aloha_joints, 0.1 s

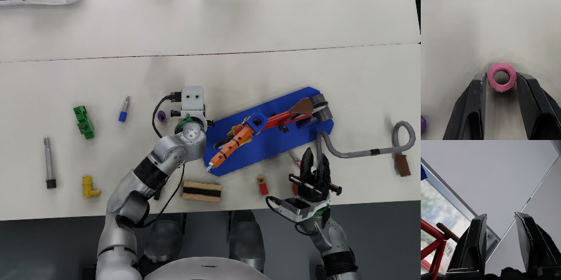R joints 9 -43 11 -5 -33 -30 -59, 249 -195 200, 72 15 67, -44 -65 62, 23. L joints -53 16 -38 20 -74 38 57, 393 50 15, 70 3 -72, 3 -100 -2, 23. Camera 176 -7 862, 15 2 -99, 3 -100 -1
[-0.922, 0.285, -0.658, 0.357, -1.291, 0.658, 0.990, 0.28, 0.152, -0.758, 0.198, -0.095, -0.570, -0.525, -1.038, 0.29]

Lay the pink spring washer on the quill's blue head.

[-0.981, 0.360, -0.598, 0.245, -1.370, 0.734, 0.968, 0.00, 0.152, -0.758, 0.198, -0.095, -0.570, -0.525, -1.038, 0.30]
